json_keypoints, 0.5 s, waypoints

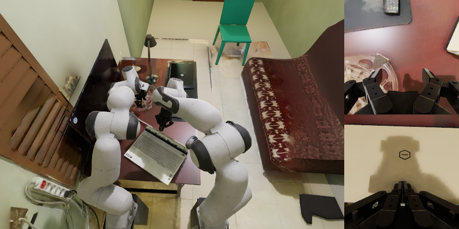R 417 56 235, -46 27 -85, -48 -88 -1, 2. L 678 220 152, -3 -15 -99, -99 16 0, 70. Camera -135 -46 1211, 56 3 -83, 5 -100 -1
{"right": {"points": [472.6, 23.7, 337.0, 422.6, 65.2, 235.5, 412.0, 45.9, 235.3]}, "left": {"points": [680.6, 238.7, 270.2, 633.3, 227.4, 151.7, 721.9, 213.3, 151.6]}}

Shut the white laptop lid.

{"right": {"points": [403.6, 57.1, 303.7, 347.4, 102.6, 207.3, 336.5, 83.8, 207.3]}, "left": {"points": [680.5, 238.7, 270.1, 633.2, 227.3, 151.7, 721.7, 213.3, 151.5]}}
